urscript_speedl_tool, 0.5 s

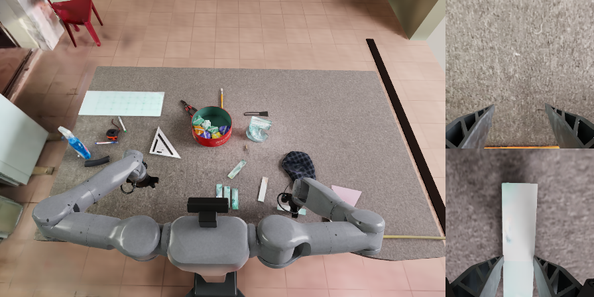R 355 1273 393, 0 100 -1, 21 1 98, 27. L -351 1166 458, 0 100 0, 100 0 -1, 50. Camera 1303, 1 86 50, 100 -1 0

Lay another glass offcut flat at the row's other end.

speedl(in_tool([0.015, -0.001, -0.044, 0.00, 0.00, 0.60]), a=5) # right
rq_move(210) # right
speedl(in_tool([0.000, 0.000, 0.000, 0.00, 0.00, 0.00]), a=5) # left
rq_move(100) # left
